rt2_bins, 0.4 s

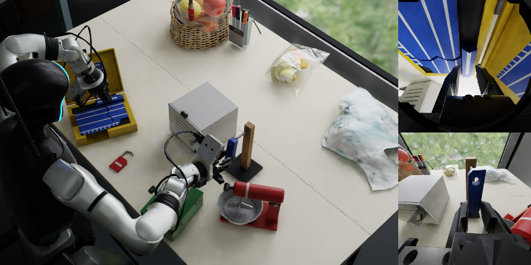R 388 -210 129, 96 5 -28, 5 -100 2, 21. L 301 227 50, 31 -10 -95, 34 94 1, 30. Camera -203 -794 1200, 42 49 -76, 77 -64 0

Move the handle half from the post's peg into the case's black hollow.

0 127 128 129 128 128 128 225 128 128 128 128 128 128 165
